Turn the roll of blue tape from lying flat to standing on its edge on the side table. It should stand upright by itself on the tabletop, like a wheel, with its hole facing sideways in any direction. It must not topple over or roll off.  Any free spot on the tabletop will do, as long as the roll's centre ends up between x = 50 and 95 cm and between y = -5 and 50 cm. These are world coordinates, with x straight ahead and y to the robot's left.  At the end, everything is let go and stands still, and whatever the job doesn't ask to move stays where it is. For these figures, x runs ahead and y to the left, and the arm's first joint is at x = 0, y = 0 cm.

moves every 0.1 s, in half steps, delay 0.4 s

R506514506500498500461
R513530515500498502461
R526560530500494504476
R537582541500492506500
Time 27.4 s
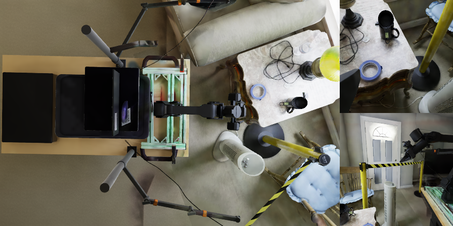C591 R600877244578562497497499400087

R545602547500492506510
R547610549500492506500
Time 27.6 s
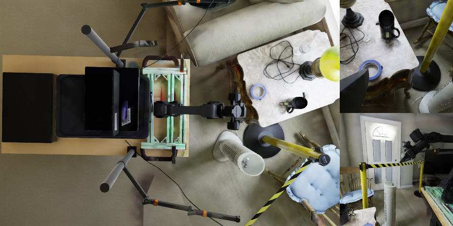C591 R601880246578563498498500400050

R549614551500490506500
R549612551497490508500
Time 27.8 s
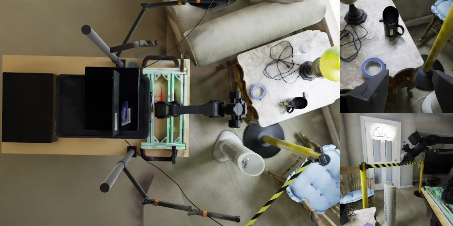C591 R604888249577564500501500400051

R549614549497490508500
R551612550500492506500
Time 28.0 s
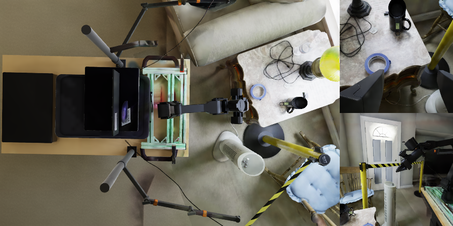C591 R609899254575566502504500400047

R551612550500492506500
R551612550500490506500
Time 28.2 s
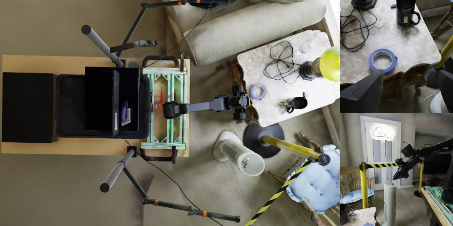C591 R614911259573568505507499400047

R553612546500490506500
R553612546500490506500
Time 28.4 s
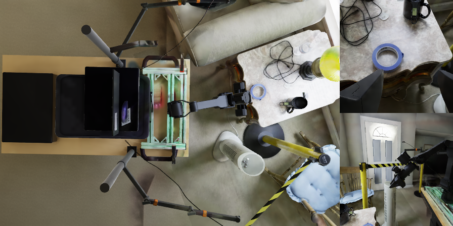C591 R619922264571570507510499401047

R553614546500490506500
R553614546500490506500
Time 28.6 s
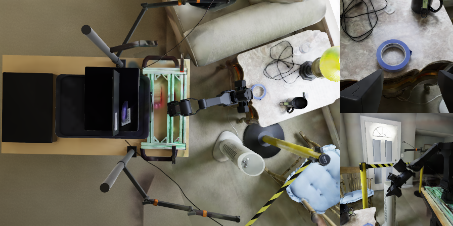C591 R623934269569572509513499401047

R551604540500490506500
R550598533498492506500
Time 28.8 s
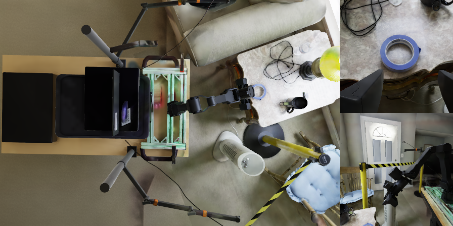C591 R627943272568573510516499401047

R542584529498492506500
R537574523500494504500
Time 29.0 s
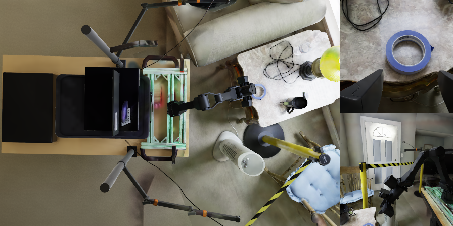C591 R632954277566574513519500402047

R531554516500496502500
R525546512500496502500
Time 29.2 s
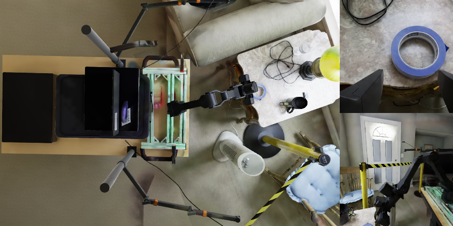C591 R638967281563576515523500403047

R518528507
R510518505
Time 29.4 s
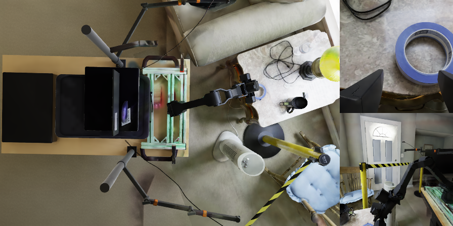C591 R642975284561578516525500403047

R506508502
hold
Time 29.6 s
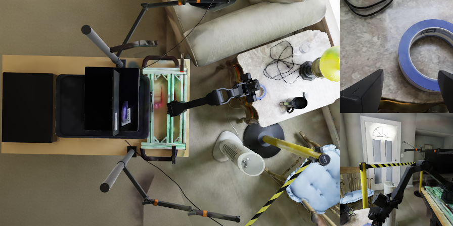C591 R644979284560578517526501403047

hold
hold
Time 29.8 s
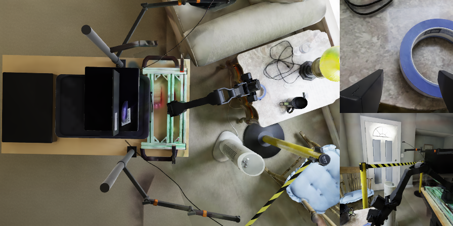C591 R645982285560578517527501404047

hold
hold
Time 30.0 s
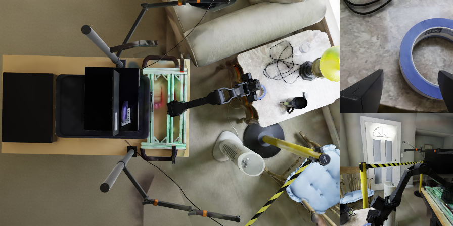C591 R646983285560578517527501404047

hold
R506508500
R514516503
R522528505
R528538508
R530540508
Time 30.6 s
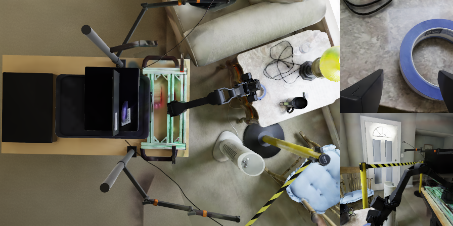C591 R646983285560578517527501404047

R528538508
R520536505
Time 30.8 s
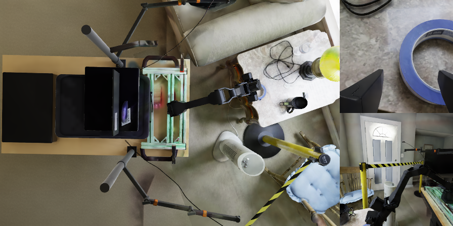C591 R648985286560578517527501404047

R518530505
R514526503
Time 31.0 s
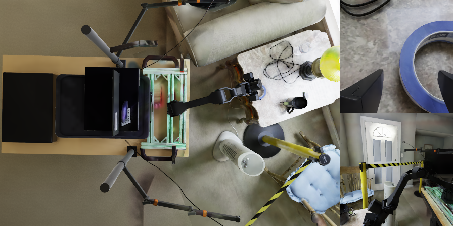C591 R650989286560578517527501404047

R512520503
R506514504
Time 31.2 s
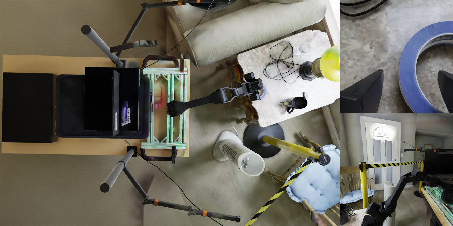C591 R653993287560578517527501404047

R504508502
R504504500
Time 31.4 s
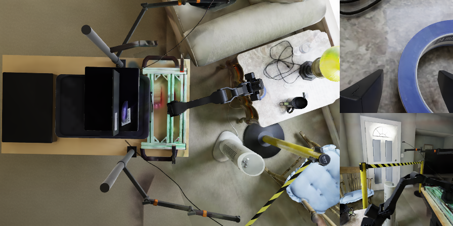C591 R655996287560578517527500404047

R502500502
hold
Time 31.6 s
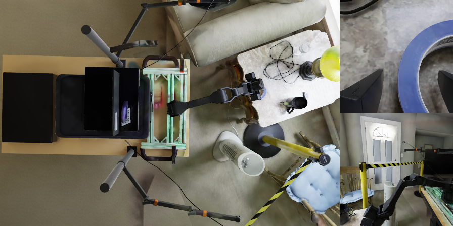C591 R656997287560578517527500404047

hold
hold
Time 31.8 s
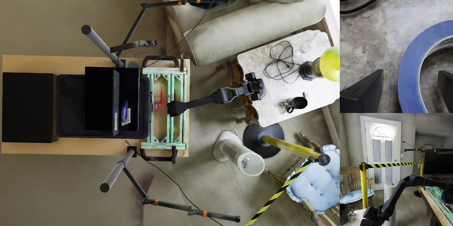C591 R656998287560578517527500404047

R500502500500500502460
R498500500500500502460
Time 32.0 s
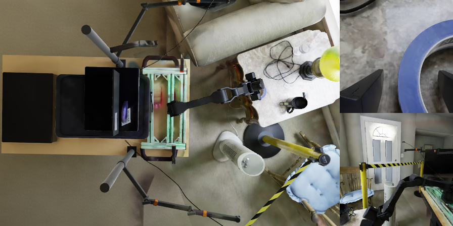C591 R656998287560578517527500404047

R500500500500500500468
R498502500500500500484
R500500502500500500484
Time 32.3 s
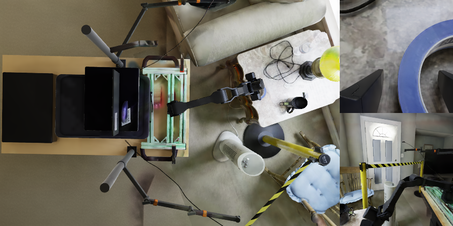C591 R656998287560578517527500404032

R500502500500500500484
R498496498
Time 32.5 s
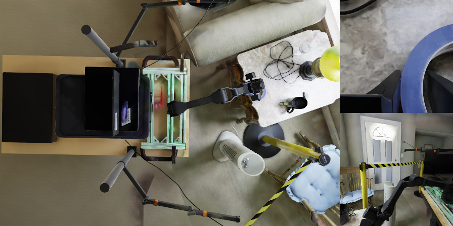C591 R656998287560578517527501404017

R500486500
R504472498506508500490
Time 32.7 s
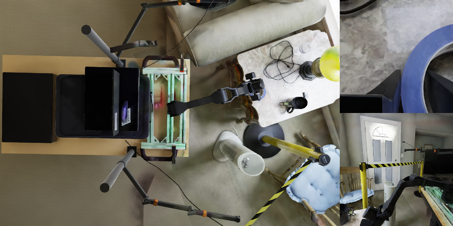C591 R656998287560578517527501404017

R514458499514516499490
R522444497530534500490
R528434494542548501490
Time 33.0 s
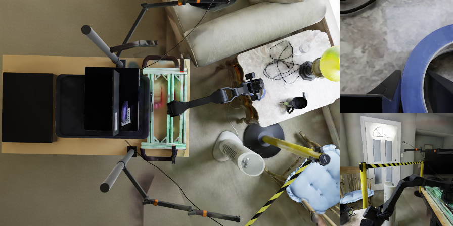C591 R656998287560578517527501404017

R535436486554562502490
R537440482562570500490
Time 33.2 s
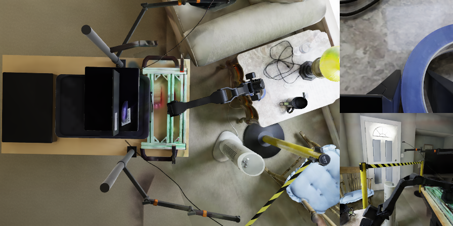C591 R657994287560578517522504403017

R538446474570574501490
R536448472572572499490
